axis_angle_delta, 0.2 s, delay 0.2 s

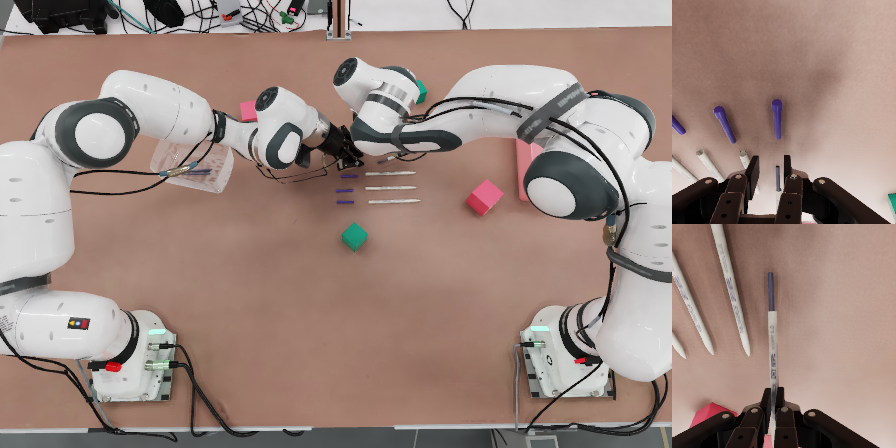R 500 -190 79, -1 -55 -84, 100 2 -2, 9. L 493 -42 32, 1 -62 -79, 100 1 0, 27. Camera -93 21 1040, 36 0 -93, -1 -100 -1

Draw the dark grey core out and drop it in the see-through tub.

right position: 0.1 0.3 0.0; rotation: -0.62 -0.78 0.12 0.9; gripper: 0.0
left position: 0.5 -5.2 -1.2; rotation: -1.00 0.01 0.03 10.8; gripper: 2.6
